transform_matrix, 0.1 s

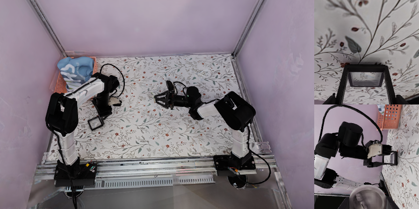R 318 -16 161, 15 99 0, 9 -2 -100, 42. L 292 286 73, -18 28 -94, -88 -47 3, 69. Camera -180 9 995, 49 -3 -87, -5 -100 0
right matrix: 0.985 0.088 0.152 0.318 -0.151 -0.016 0.988 -0.016 0.089 -0.996 -0.003 0.161; gripper: 0.042
left matrix: 0.439 -0.881 -0.175 0.292 -0.837 -0.472 0.276 0.286 -0.326 0.025 -0.945 0.073; gripper: 0.069

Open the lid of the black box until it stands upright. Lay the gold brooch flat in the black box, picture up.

right matrix: 0.974 0.148 0.173 0.322 -0.182 0.053 0.982 -0.021 0.136 -0.988 0.079 0.183; gripper: 0.037
left matrix: 0.435 -0.879 -0.193 0.288 -0.806 -0.476 0.351 0.297 -0.401 0.003 -0.916 0.074; gripper: 0.065
